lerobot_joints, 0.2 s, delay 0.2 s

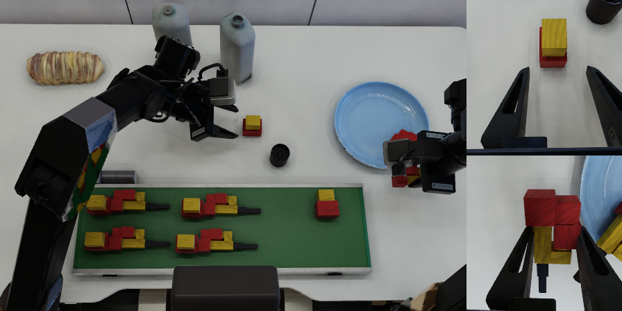R joints -9 107 -73 58 8 -95, 268 -347 66, 2 17 -99, 100 -4 2, 35. L joints -31 135 -100 25 -42 48, 379 -10 48, 0 -77 -64, -100 0 0, 53. Camera 1 2 865, 35 -2 -94, 0 -100 2
{"right_j1.pos": -9.2, "right_j2.pos": 107.0, "right_j3.pos": -72.9, "right_j4.pos": 57.6, "right_j5.pos": 8.4, "right_j6.pos": -95.0, "right_grip.pos": 36, "left_j1.pos": -30.8, "left_j2.pos": 135.1, "left_j3.pos": -100.0, "left_j4.pos": 24.6, "left_j5.pos": -41.9, "left_j6.pos": 48.2, "left_grip.pos": 55}

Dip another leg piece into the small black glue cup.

{"right_j1.pos": -9.9, "right_j2.pos": 105.3, "right_j3.pos": -66.0, "right_j4.pos": 52.8, "right_j5.pos": 9.5, "right_j6.pos": -93.6, "right_grip.pos": 0, "left_j1.pos": -30.8, "left_j2.pos": 135.1, "left_j3.pos": -100.0, "left_j4.pos": 24.6, "left_j5.pos": -41.9, "left_j6.pos": 48.2, "left_grip.pos": 56}
